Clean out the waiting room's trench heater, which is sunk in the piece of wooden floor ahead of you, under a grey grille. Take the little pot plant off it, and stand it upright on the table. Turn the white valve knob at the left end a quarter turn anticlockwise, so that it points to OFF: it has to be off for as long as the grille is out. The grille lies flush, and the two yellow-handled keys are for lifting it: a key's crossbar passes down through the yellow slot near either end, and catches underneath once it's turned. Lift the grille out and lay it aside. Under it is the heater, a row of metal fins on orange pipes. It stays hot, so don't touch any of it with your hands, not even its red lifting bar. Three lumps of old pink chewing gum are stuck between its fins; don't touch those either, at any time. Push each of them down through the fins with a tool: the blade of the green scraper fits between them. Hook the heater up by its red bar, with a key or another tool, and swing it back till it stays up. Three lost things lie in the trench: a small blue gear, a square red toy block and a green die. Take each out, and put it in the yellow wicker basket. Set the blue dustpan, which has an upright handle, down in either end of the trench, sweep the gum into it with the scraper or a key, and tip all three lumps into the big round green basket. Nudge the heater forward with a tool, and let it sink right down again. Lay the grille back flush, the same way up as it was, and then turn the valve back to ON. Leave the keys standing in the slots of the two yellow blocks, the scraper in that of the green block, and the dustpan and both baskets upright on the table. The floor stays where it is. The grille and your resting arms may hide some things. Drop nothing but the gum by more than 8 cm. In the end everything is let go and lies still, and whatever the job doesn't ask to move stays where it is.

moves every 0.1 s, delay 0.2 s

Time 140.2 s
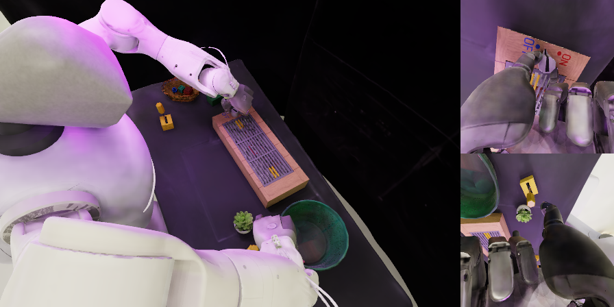C559 R520670288511599501478504403067e472560253 L503702423485588545598517499027e417614426

L501500500500522500500
L501500500500522499500
L501500500499522499500
L501500500499522500500e504489497
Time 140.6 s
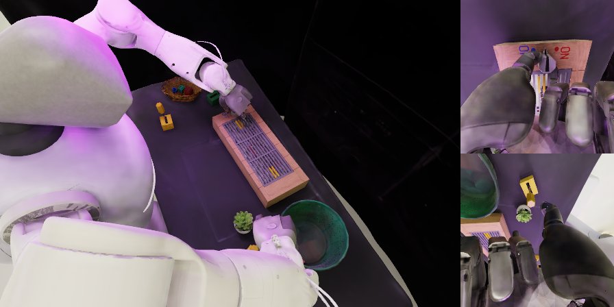C559 R520670288511599501478504403067e472560253 L503702423503588547591518462027e416610427

L501500500500522500500e507487495
L501500500501522499500
L501500500501521499500
L501500500500521500500
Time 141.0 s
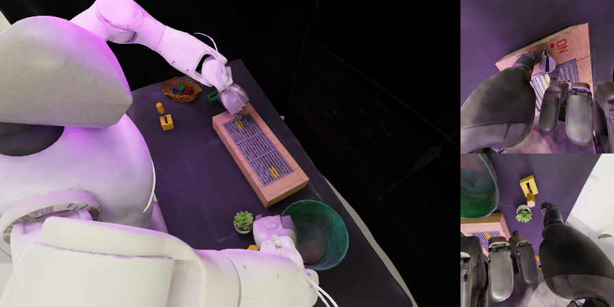C559 R520670288511599501478504403067e472560253 L503702422518588543573517434027e418607426

L501500500500522500500e513491490
L501500500500520500500e515489487
L501500500501517500500
L501500500500509499500
